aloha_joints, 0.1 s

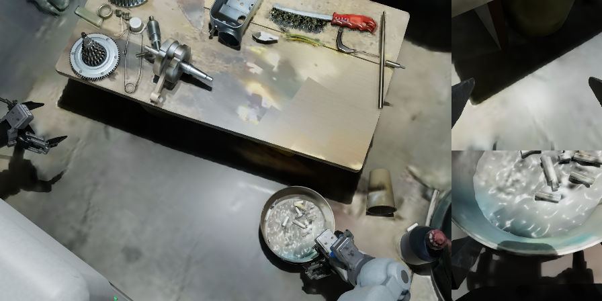R joints -33 44 -28 42 6 16 -52, 407 -380 45, 9 43 -90, 98 -20 0, 101. L joints 106 -19 -3 -110 -50 -15 -20, 274 306 196, 71 -22 -67, -29 -96 0, 101. Camera 155 -278 1476, 22 16 -96, 58 -82 0
[1.853, -0.328, -0.049, -1.918, -0.872, -0.259, -0.353, 1.00, -0.581, 0.774, -0.493, 0.733, 0.104, 0.286, -0.916, 1.00]

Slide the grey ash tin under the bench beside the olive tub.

[1.853, -0.328, -0.049, -1.918, -0.872, -0.259, -0.353, 1.00, -0.621, 0.764, -0.494, 0.851, 0.107, 0.229, -0.881, 1.00]
